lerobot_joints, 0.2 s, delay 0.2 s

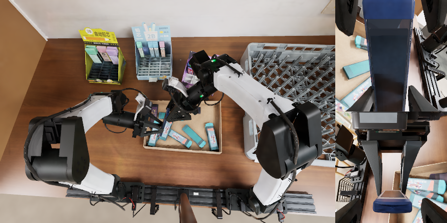R joints 28 113 90 -66 -59 -50, 261 55 182, -40 76 -51, 84 8 -54, 60. L joints 0 99 50 -62 72 78, 228 93 133, -9 -95 -29, -84 -8 53, 30. Camera 40 10 750, 37 9 -93, 5 -100 -7
{"right_j1.pos": 28.2, "right_j2.pos": 113.2, "right_j3.pos": 90.1, "right_j4.pos": -66.3, "right_j5.pos": -59.1, "right_j6.pos": -50.2, "right_grip.pos": 64, "left_j1.pos": -0.1, "left_j2.pos": 99.3, "left_j3.pos": 50.4, "left_j4.pos": -61.7, "left_j5.pos": 72.0, "left_j6.pos": 77.6, "left_grip.pos": 32}

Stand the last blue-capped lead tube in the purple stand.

{"right_j1.pos": 27.9, "right_j2.pos": 113.1, "right_j3.pos": 90.9, "right_j4.pos": -65.6, "right_j5.pos": -60.2, "right_j6.pos": -49.7, "right_grip.pos": 65, "left_j1.pos": -0.1, "left_j2.pos": 99.3, "left_j3.pos": 50.4, "left_j4.pos": -61.7, "left_j5.pos": 72.0, "left_j6.pos": 77.6, "left_grip.pos": 21}
